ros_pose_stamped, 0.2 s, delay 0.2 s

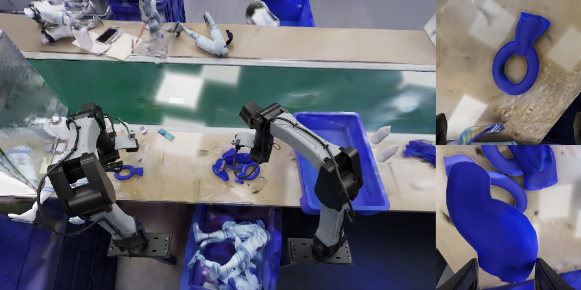R 303 -101 128, 0 -5 -100, 97 -25 1, 44. L 280 430 114, 0 1 -100, -91 -40 -1, 97. Camera -107 48 922, 50 1 -87, 3 -100 1
right_pose: {position: {x: 0.3035, y: -0.1010, z: 0.1283}, orientation: {x: 0.790, y: 0.612, z: -0.016, w: 0.020}}
right_gripper: {position: 0.0435}
left_pose: {position: {x: 0.2803, y: 0.4301, z: 0.1145}, orientation: {x: -0.838, y: 0.546, z: 0.001, w: 0.005}}
left_gripper: {position: 0.0968}

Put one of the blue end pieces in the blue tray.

right_pose: {position: {x: 0.2893, y: -0.1614, z: 0.1415}, orientation: {x: 0.798, y: 0.603, z: -0.007, w: 0.010}}
right_gripper: {position: 0.0000}
left_pose: {position: {x: 0.2803, y: 0.4302, z: 0.1145}, orientation: {x: -0.838, y: 0.546, z: 0.001, w: 0.006}}
left_gripper: {position: 0.0976}
